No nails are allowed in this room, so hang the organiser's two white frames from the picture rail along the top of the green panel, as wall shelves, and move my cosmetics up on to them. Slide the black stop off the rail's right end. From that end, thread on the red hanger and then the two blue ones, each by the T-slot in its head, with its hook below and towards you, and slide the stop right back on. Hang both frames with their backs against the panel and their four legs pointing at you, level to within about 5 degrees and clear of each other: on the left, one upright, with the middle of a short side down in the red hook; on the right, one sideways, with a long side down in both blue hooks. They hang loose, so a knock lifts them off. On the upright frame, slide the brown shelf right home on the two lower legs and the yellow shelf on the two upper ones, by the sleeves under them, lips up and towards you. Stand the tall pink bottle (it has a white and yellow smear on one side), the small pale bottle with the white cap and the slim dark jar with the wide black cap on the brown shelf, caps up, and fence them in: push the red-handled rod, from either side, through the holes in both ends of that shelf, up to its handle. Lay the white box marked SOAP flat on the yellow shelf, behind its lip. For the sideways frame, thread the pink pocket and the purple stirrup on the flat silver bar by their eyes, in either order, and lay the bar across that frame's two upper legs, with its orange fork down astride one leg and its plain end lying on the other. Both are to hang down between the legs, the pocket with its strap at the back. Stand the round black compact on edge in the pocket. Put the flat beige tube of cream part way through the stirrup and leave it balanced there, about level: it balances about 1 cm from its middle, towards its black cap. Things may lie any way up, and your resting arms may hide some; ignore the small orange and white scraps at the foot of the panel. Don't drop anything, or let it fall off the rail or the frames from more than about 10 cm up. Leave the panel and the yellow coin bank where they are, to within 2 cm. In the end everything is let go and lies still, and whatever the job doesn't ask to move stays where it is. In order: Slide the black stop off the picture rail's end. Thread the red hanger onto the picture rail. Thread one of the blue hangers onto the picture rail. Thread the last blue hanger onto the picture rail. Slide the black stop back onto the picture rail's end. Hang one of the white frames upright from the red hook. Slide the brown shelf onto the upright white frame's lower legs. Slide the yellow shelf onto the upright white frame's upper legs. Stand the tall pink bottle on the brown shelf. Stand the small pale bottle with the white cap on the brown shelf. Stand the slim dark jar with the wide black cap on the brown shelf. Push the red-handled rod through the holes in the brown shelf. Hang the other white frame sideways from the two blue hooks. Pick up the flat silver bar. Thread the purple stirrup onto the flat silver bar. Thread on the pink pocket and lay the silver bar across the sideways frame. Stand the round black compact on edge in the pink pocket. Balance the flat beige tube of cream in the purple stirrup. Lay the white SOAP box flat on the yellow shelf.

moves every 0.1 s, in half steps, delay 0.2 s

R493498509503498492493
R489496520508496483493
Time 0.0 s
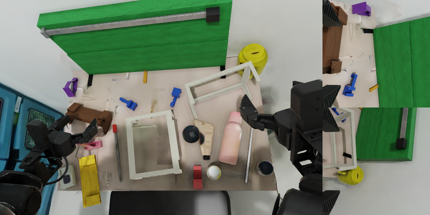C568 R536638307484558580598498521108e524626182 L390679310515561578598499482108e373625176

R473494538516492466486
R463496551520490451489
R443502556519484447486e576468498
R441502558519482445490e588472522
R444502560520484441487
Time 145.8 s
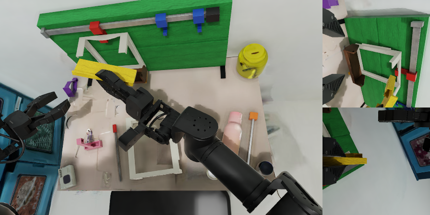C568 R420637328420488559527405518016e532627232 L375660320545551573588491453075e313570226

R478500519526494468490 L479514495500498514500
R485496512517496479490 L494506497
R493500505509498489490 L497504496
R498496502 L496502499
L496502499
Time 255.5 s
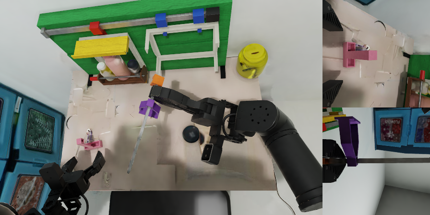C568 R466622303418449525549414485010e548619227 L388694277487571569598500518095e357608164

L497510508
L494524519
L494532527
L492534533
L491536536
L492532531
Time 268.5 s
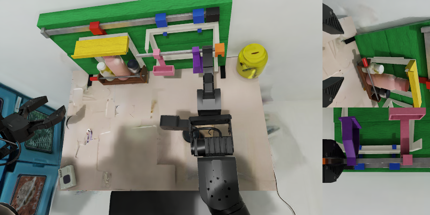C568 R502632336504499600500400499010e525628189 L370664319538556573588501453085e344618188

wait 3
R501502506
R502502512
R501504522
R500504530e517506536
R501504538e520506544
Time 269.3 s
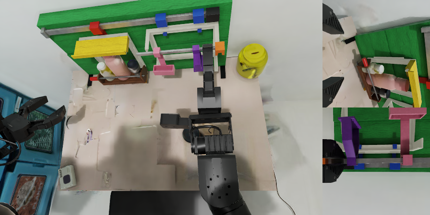C568 R502632338504499600499400499010e525629190 L370664319538556573588500453085e344617188

R499504540
R499506538
R501508534
R499506522
R500508512e513498518
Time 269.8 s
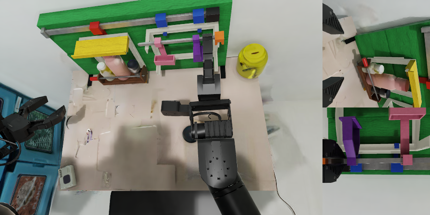C568 R503633348504499600499400499010e527630200 L370664319538556573588500453085e344617188

R497514510e514498516
R499516508
R498516502
R500512500
R498512500
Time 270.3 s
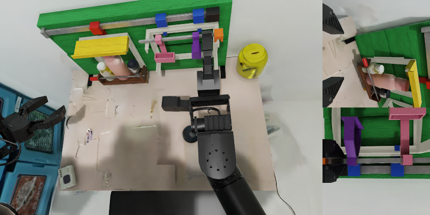C568 R503635350504499600499400499010e528630203 L370664319538556573588500453085e344617188

R498514500
R500512500
R500510500
R500508500e511496505
R500506500e511496505
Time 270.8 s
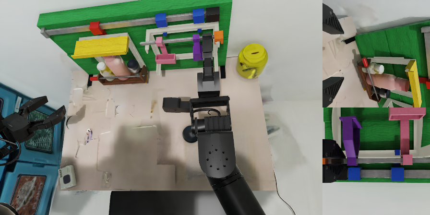C568 R503637350504499600499400499010e528630204 L370664319538556573588500453085e344617188

hold
hold
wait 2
R500502500500500500517
R500500500500500500517
R499500492500500500515
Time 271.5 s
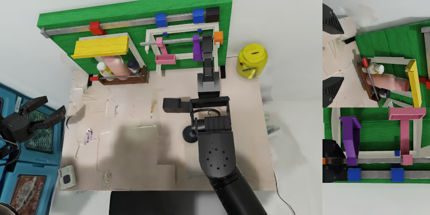C568 R503638350504499600500400499011e529630204 L370664319538556573588500453085e344617188

R500500484500500500506
R497504464498498500506
R497504450494498501505
R493514434482494500514
R490522423470490502512
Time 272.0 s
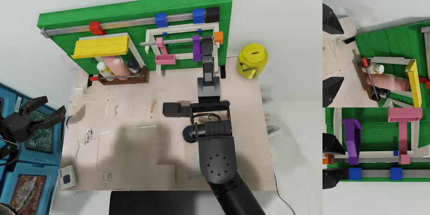C568 R502638344503500600500400500029e532628199 L370664319538556573588501453085e344617188

R483538416456484500519
R478550412445480499513
R473560417441478496519
R471572423441476494513
R471580433442476490519
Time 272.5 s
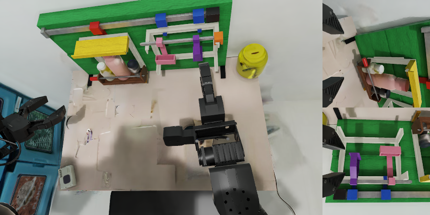C568 R498649326491537592498407537050e543620189 L370664319538556573588501453085e344617188

R472588441444478485513
R467590450444478485519
R467596452443478483513e499520581
R470594458445478479519
R468596458444478477513
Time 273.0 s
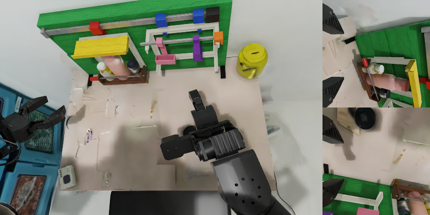C568 R490673307482582555477443579075e550618199 L370664319538556573588501453085e344617188

R466588460448480477513
R468580460452482476508
R476556471467488482505
R483536482478492489500
R493516491489496493500
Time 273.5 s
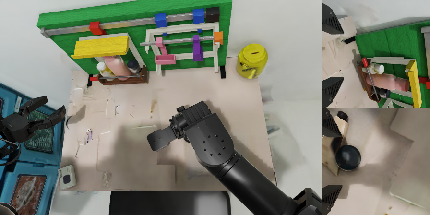C568 R483698294497600506455494589094e541625220 L370664319538556573588501453085e344617188

R496504499e502496516
Re507496509
hold
hold
hold
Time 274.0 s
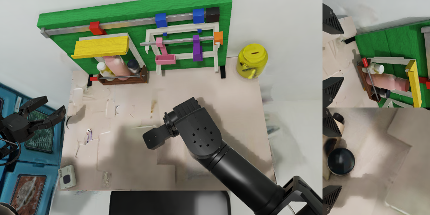C568 R482700293500600501453500589095e538626225 L370664319538556573588501453085e344617188

R498504500
R498510500
R500520500
R500528498
R500528498e505496509
R497524496e506494511
